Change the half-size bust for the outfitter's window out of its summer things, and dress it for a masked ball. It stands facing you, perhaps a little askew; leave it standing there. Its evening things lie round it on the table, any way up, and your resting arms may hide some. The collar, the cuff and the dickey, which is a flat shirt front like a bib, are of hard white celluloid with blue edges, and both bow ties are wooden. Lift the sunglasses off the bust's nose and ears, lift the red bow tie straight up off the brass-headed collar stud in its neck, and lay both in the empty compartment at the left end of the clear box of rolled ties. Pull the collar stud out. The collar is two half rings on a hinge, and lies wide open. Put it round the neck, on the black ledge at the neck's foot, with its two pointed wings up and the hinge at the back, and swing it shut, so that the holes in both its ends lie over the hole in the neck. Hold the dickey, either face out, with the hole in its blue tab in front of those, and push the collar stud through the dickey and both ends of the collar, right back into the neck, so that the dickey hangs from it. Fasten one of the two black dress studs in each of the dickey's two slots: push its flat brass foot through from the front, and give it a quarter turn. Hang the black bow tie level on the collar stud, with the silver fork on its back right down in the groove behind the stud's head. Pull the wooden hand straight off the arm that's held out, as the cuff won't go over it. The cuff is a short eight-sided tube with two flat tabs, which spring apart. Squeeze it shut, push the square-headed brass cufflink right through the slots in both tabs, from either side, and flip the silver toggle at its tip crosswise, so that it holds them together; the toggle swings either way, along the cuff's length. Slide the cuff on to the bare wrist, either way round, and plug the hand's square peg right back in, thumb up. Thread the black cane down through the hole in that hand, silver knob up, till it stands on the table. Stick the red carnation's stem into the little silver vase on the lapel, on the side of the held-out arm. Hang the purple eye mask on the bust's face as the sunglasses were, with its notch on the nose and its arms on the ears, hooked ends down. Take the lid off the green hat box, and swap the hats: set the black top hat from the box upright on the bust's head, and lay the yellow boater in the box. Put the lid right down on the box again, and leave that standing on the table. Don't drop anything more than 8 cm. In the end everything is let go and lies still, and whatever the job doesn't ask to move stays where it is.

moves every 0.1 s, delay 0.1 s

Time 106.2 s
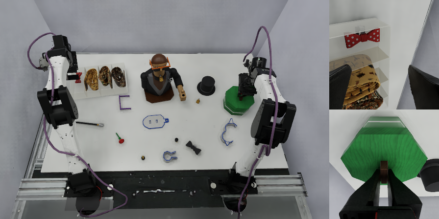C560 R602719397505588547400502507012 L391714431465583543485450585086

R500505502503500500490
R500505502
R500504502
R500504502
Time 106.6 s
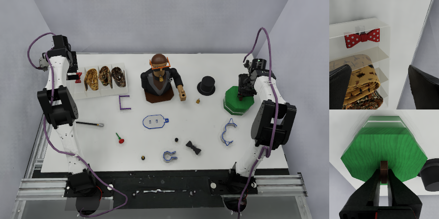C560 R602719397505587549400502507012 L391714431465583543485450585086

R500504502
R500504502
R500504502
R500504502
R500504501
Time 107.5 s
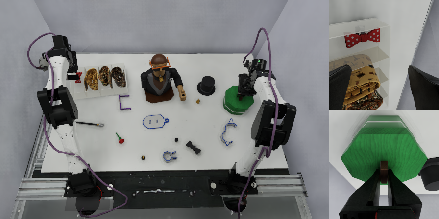C560 R602719398505586550400501507012 L391714431465583543485450585086

R500503499
R500503499
R500503499
R501503499
R500503499
R500503499
R499502500
R498501500
R498501500499500500525
R499501500499500500525
R499498498499500500523
R498494496
R497488494
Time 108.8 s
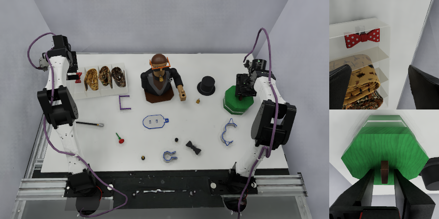C560 R602719398505586550400501508035 L391714431465583543485450585086

R497482492
R497474490
R496466489
R496466490
R497467495
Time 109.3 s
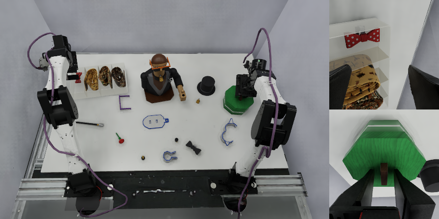C560 R602719396504588547400501508036 L391714431465583543485450585086

R498469499503499499500
R498472500504499499500
R498473501504499499500
R499473502505499499500
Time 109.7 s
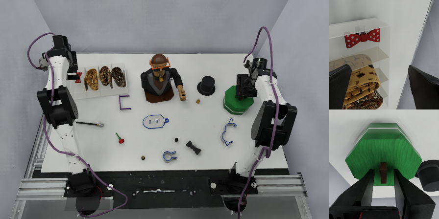C560 R602718395504589546400501508036 L391714431465583543485450585086

R499475502505500499500
R500482502504500499500
R499493500
R499503499
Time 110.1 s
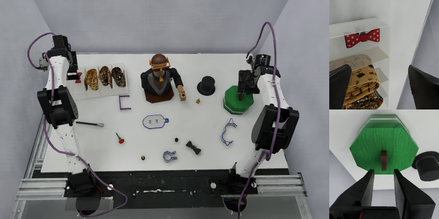C560 R602710396505586551400502508036 L391714431465583543485450585086

R500507499
R500506500
R501506500
R500506500
R500506500
R500506500
R500505500
R501505500
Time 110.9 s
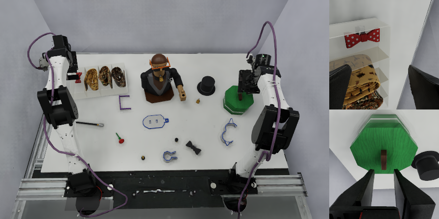C560 R602710396505586550400502508036 L391714431465583543485450585086

R500504500
R500503500
hold
hold
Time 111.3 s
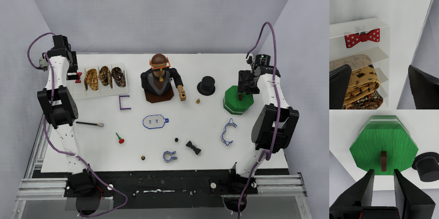C560 R602710396505587550400501508036 L391714431465583543485450585086

hold
L504498501501502500500
L508495501503504499500
L515492500506506499500
L521488499508509498500
L532475498514513497500
L539463500519516496500
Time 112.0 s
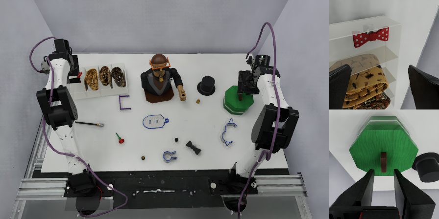C560 R602711396505587550400501508036 L394717429468584543486451586086

L547460499521519495500
L551459500522520494500
L545466503520518495500
L549471501519519493495
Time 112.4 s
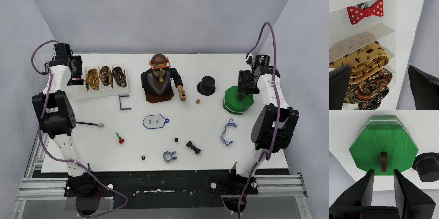C560 R602711396505587550400501508036 L404710424478579558493440580086

L549472499518520494495
L541476498516517495495
L543471497517518495489
L545468496519518494489
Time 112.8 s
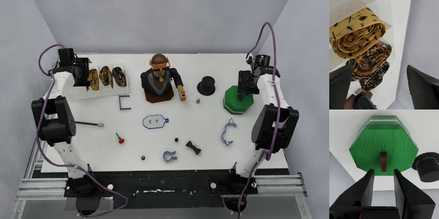C560 R602711396505587550400501508036 L415706422492572569500431573080

L540472496516516495492
L544471494517517494489
L545469494519518494490
L541474493517517495492
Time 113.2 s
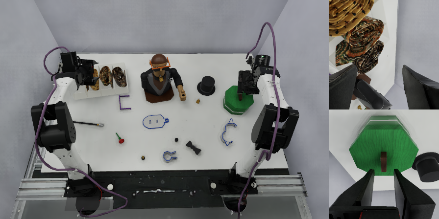C560 R602711396505587550400501508036 L424702420503565576504424565068

L544472492517518494489
L546468493519518494489
L541472492517517495492
L545471489518517494489
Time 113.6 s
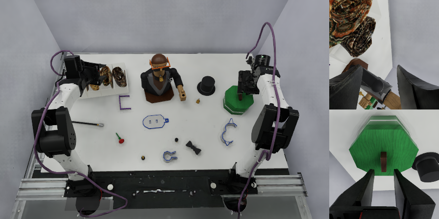C560 R602711396505587550400501508036 L436698416519555582508416554051

L546468489519518493490
L541471489517516494492
L544469488518517493489
L545467487519518492489
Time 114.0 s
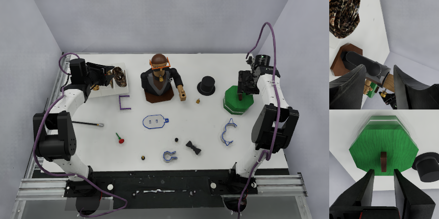C560 R602711396505587550400501508036 L447694413532544584510410543040

L539471488517516493493
L542470486517517492500
L543468484518517492500
L540470484517516493500
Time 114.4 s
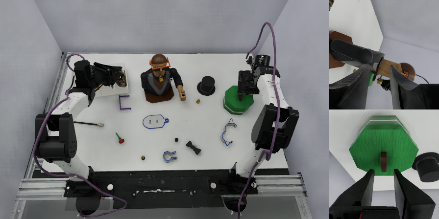C560 R602711396505587550400501508036 L457690410545532583510406531031

L544470481517517492500
L542469481518517492500
L539472482516516493500
L536475482515515493500
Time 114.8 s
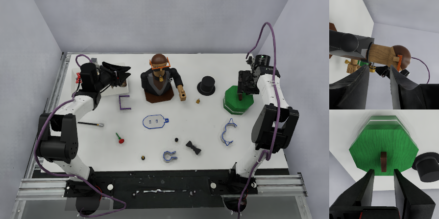C560 R602711396505587550400501508036 L468685406557520580507402519031

L530479485513513494500
L526485486511512495500
L522491488508511496500
L519496490506509497500
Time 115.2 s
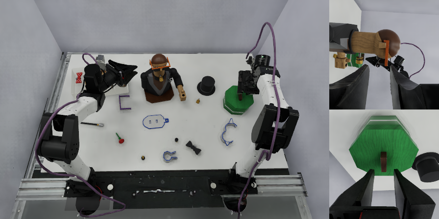C560 R602711396505587550400501508036 L475678403566508575504400507031

L517500492504508497500
L517503493503508498500
L516505493503508498500
L516505493503507498500
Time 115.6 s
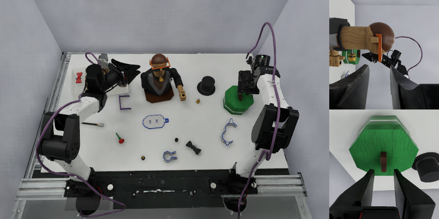C560 R602711396505587550400501508036 L479676402569503572502400503031

L515504493503507498500
L512504494502506499500
L509505494501505499500
L507506496500504499500
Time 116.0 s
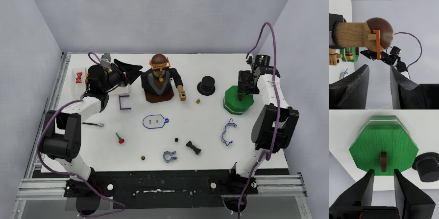C560 R602711396505587550400501508036 L481676401571501570501400501031

L506506496500504499500
L506506496500504499500
L507506496501504500500
L506507497
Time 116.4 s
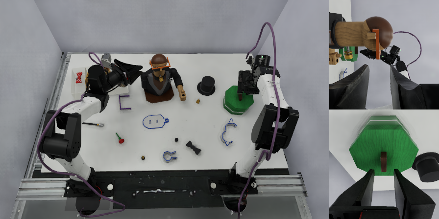C560 R602711396505587550400501508036 L482676401572501569500400501031

L504505497
L502502498
hold
hold
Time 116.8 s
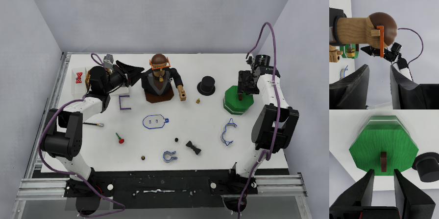C560 R602711396505587550400501508036 L483677400574501567500400501031

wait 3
L502500503500499500500
L505499506
L510499510
L513498514
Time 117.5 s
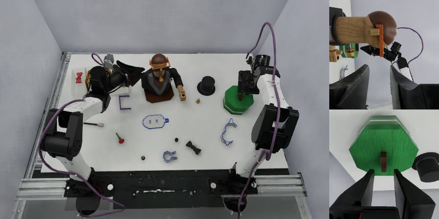C560 R602711396505587550400501508036 L484678399575501566500400501031

L510494514501497500500
L508490516502496499500
L507489515502496499500
L507490517501497500500
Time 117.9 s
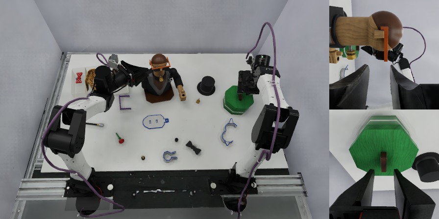C560 R602711396505587550400501508036 L488679401575501566501400501031

L505491515501497500500
L504492513501497500500
L504494513500497500500
L505495514
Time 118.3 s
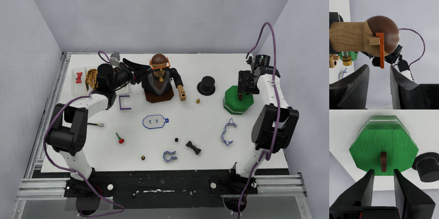C560 R602711396505587550400501508036 L490678403575500566500400500031

L506495515
L504495513
L502495511
L500495509
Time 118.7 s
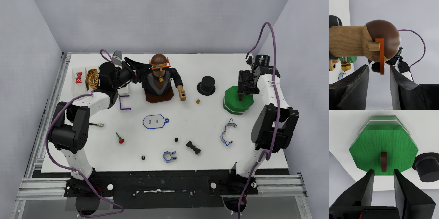C560 R602711396505587550400501508036 L492678405575500566500400500031

L499495508
L499495508
L499495507
L500498504
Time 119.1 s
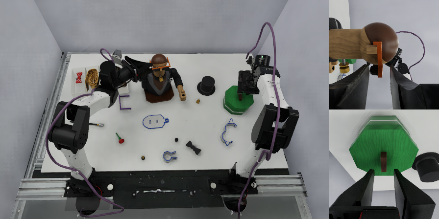C560 R602711396505587550400501508036 L492677406574500567500400500031

L500501502499499500469
L500502501500500500469
L500501500500500500480
L500500499500500500495
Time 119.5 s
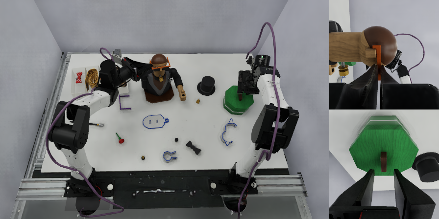C560 R602711396505587550400501508036 L492676407573501568500400501005

L500500499500500500495
L500500499500500500495
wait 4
L500497499
L500494499
L500490499
L500487499
L500481499
L500476499
L500470495
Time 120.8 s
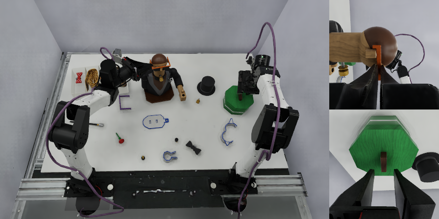C560 R602711396505587550400501508036 L492676408573502568501400502005

L501465491
L501460484504500499495
L504456478506501498495
L503462481506501498495
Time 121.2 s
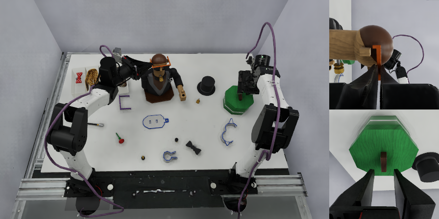C560 R602711396505587550400501508036 L492673406573505568502400505005

L501472487504500499495
L498484493
L497491497
L497489496
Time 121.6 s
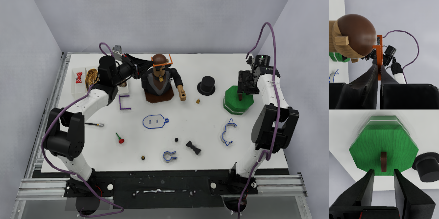C560 R602711396505587550400501508036 L493668403574502567501400503005

L497487496503500499495
L498486496503500499495
L498488497503500499495
L499492498
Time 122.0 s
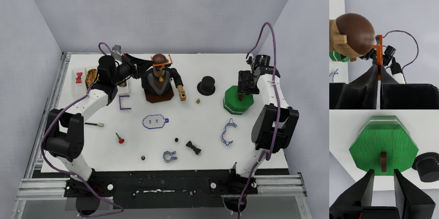C560 R602711396505587550400501508036 L493666402574502568501400502005

L499497500
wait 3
L496500501499499501495
L491500502497497502495
L485498502495494503495
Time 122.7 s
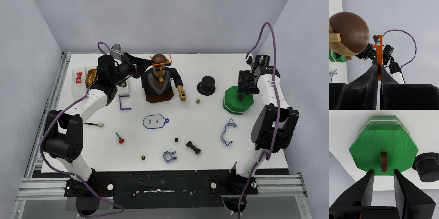C560 R602711396505587550400501508036 L493665402574501568501400501005

L479495502493491504495
L466489504491486506495
L457486505489483508495
L450487506488480509495
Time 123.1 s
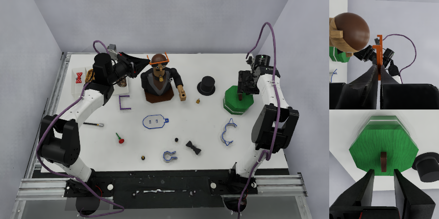C560 R602711396505587550400501508036 L489663401570506571503400506005

L448492506486479510495
L458502505487482508495
L458511506485482509495
L455516506484480509495
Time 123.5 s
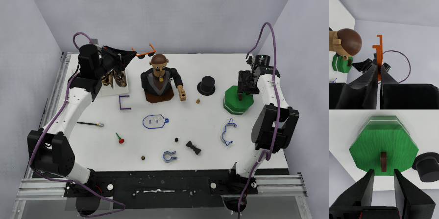C560 R602711396505587550400501508036 L475653402554516583507401514005

L462516506487484508495
L458515504488482508495
L455516503488482508495
L464515502490485507495
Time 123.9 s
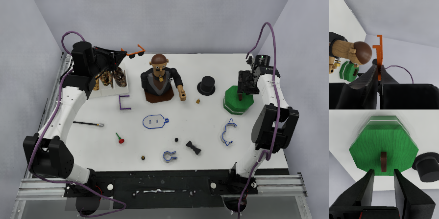C560 R602711396505587550400501508036 L465656404539528588510404527005

L459517503490484507495
L458520502489483508495
L463519502490485507495
L458519502490483508495
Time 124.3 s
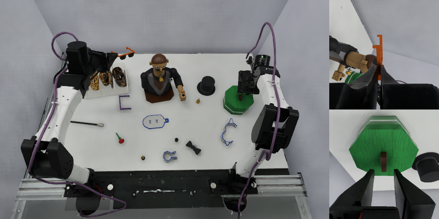C560 R602711396505587550400501508036 L454659404524538590510407536005

L456522502489482508495
L460520502490484507495
L456521502489482508495
L454524503488481508495
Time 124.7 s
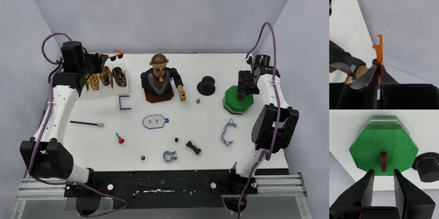C560 R602711396505587550400501508036 L444662405508545589509411544005

L460524503489484507495
L456530504488482507495
L455536505486481507495
L462534505487484506495
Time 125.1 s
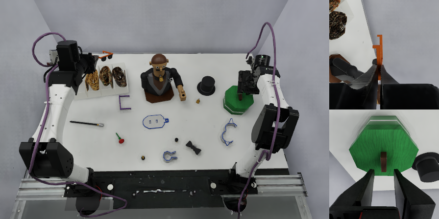C560 R602711396505587550400501508036 L434664405492550586507414550005

L460536506487483506495
L458538505488482506495
L461536504489484505495
L460541504489483505495
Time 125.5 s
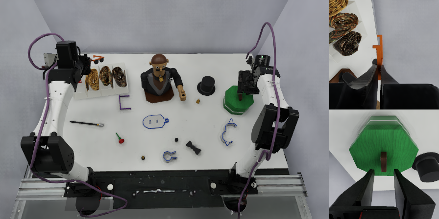C560 R602711396505587550400501508036 L424670406478556580505419558005

L460546503489483505495
L459551503488482505495
L458558502487482505495
L459563501487482505495
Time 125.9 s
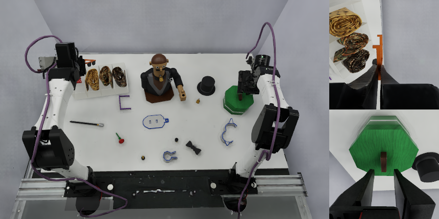C560 R602711396505587550400501508036 L415677407465559573501422563005

L460562500488482505495
L469550499491486504495
L471544499492487504495
L473540498493488503495
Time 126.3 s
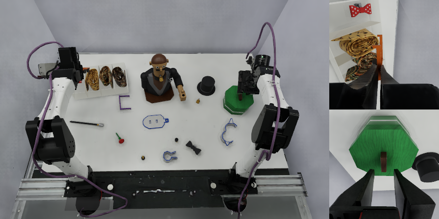C560 R602711396505587550400501508036 L407689408455563563496428569005

L474540498493488503495
L475542497492489503495
L479540495492490502495
L481536495492492502495
